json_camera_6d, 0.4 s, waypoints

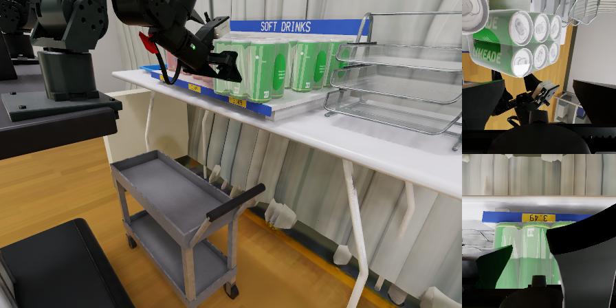R -14 -185 604, 62 25 74, -67 -32 67, 86. L -57 -371 626, 61 76 -20, 47 -56 -68, 86. Camera 205, 2 -89 -45
{"right": {"position": [-0.014, -0.185, 0.604], "rotation": [-0.408, 0.912, 0.035, -0.667, -0.324, 0.671], "gripper": 0.086}, "left": {"position": [-0.057, -0.371, 0.626], "rotation": [0.635, -0.325, 0.701, 0.468, -0.559, -0.684], "gripper": 0.086}}

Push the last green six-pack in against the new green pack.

{"right": {"position": [0.025, -0.217, 0.625], "rotation": [-0.377, 0.918, 0.118, -0.651, -0.354, 0.672], "gripper": 0.086}, "left": {"position": [-0.055, -0.373, 0.627], "rotation": [0.632, -0.334, 0.699, 0.465, -0.558, -0.687], "gripper": 0.085}}
